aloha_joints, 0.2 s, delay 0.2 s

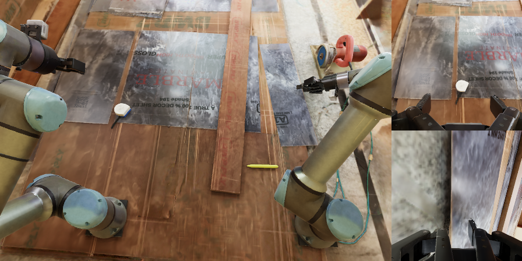R joints 56 -50 97 -116 -42 -40, 656 -449 8, 22 75 -62, -5 64 77, 30. L joints 71 -127 112 -103 -81 165, 373 456 424, 48 -1 -88, -2 -100 -1, 88. Camera -120 36 992, 46 3 -88, 4 -100 -1
[1.244, -2.209, 1.950, -1.791, -1.416, 2.885, 1.00, 0.970, -0.871, 1.688, -2.023, -0.736, -0.700, 0.34]

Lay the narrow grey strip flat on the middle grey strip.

[1.244, -2.209, 1.950, -1.791, -1.416, 2.885, 1.00, 0.971, -0.876, 1.686, -2.017, -0.735, -0.700, 0.00]
